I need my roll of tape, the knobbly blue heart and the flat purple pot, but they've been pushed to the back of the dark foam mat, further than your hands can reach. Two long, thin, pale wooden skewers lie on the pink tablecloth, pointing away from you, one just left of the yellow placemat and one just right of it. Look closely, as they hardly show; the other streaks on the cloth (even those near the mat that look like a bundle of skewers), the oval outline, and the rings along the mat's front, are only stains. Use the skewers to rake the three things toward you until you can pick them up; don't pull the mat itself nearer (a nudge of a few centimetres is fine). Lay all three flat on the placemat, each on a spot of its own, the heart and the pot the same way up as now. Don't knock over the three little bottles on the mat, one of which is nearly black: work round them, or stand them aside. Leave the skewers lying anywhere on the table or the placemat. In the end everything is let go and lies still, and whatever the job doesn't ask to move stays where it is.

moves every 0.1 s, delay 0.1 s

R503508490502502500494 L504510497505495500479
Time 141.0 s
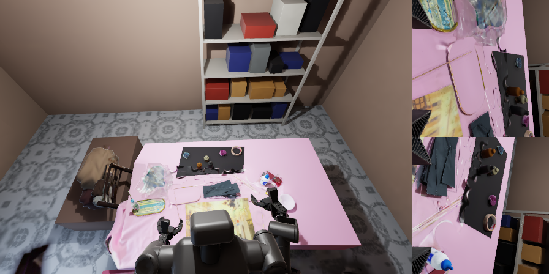C552 R581781365475559577595499532108e582768240 L442815334508558581599503488108e429744204

R506515479503504501493 L508519495511489500480
R512531462503507502482 L515533488512486499460e519512505
R516538453505508502484e476448423 L516535489514485499467e516522514
R517546445504510503476e497430425 L518536490515485500460
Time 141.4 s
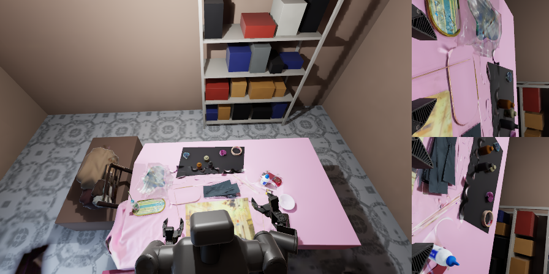C552 R583787356479549585597498525093e572758222 L445823332491541591600504508071e438749206

R519549440502509501482 L517536491515484500467
R513548441502508502476 L515530493512488499463e518535533
R513547444504509503483e501464478 L511524496509491499475e504530534
R513546445504508503476e503478488 L507512501505496500486
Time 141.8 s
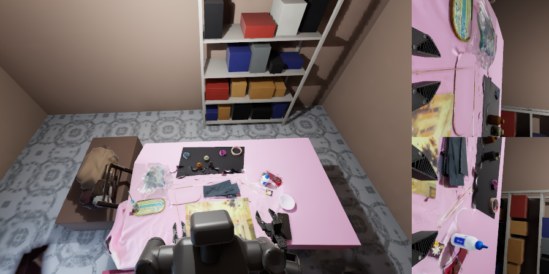C552 R590803335490541591599497512067e569740205 L449834327473524593596500528028e445760215

R512545445504508503483 L505505503501500500495
R513543448505508502476 L501499502e483504505
R514543450506509502483e499514508 Le478504506
R510546460507507502480e502530518 L503499503
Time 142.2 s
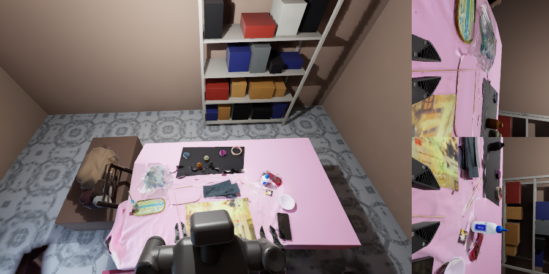C552 R596818314500532595600499500041e568740205 L450836327472523593596500529024e443763219

R505551467507505502487 L503499502
R501542481506504501488 Le482504508
R500532491505503501493 Le476504510
R499515499503501500500e508519519 L502500502
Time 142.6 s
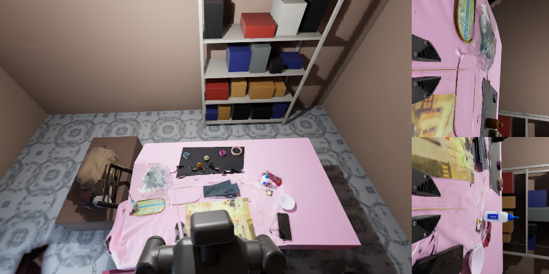C552 R597833304505524597600500495027e567751212 L450836328472523593596500529024e439764221

R500507502e510506508
R498500501 L498501499
L498501499
hold
